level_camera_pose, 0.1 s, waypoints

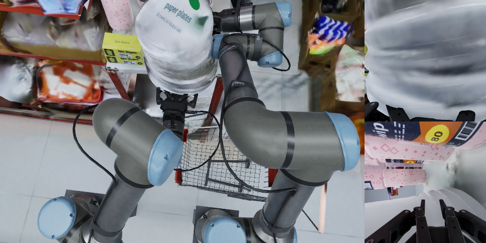R 34 800 592, -90 40 17, 39 92 -5, 33. L -11 906 434, 11 6 99, 99 -1 -11, 88. Camera 893, 0 96 29, 100 0 0
R509700398410540517539592495033 L497727359511506599599499489088

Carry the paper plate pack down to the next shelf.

R511695399411542517542591497040 L497726359511505599599499489088
